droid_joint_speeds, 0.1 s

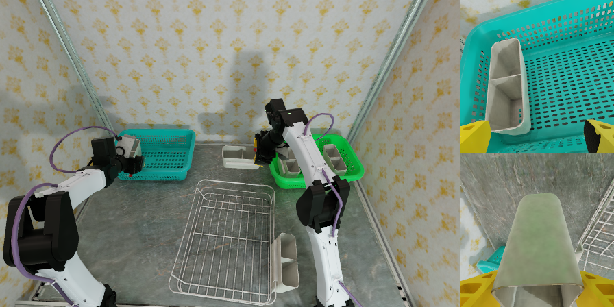R joints 15 136 148 -80 -18 106, 493 -119 197, 26 39 -88, -96 1 -28, 51. L joints 12 100 67 -1 5 18, 496 365 162, 82 4 -57, -9 -97 -21, 68. Camera -100 -41 810, 70 2 -72, 3 -100 0

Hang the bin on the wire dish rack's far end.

[-0.06, 0.11, -0.04, 0.03, 0.00, 0.05, 0.89, 0.10, 0.32, 0.33, -0.08, -0.05, -0.11, 0.26]
